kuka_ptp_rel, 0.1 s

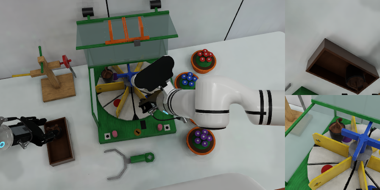R joints 51 101 -146 -85 28 55 56, 414 -39 75, 48 24 -85, 46 -89 0, 17. L joints -19 -73 126 79 -94 -40 -131, 379 240 84, 35 -44 -83, 79 62 0, 42. Camera 103 35 782, 42 -8 -90, -19 -98 0

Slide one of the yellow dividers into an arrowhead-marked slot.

R: PTP_REL {A1 0.08, A2 0.00, A3 0.04, A4 -0.01, A5 0.14, A6 0.10, A7 -0.01}
R: GRIP(0.0)
L: GRIP(40.9)
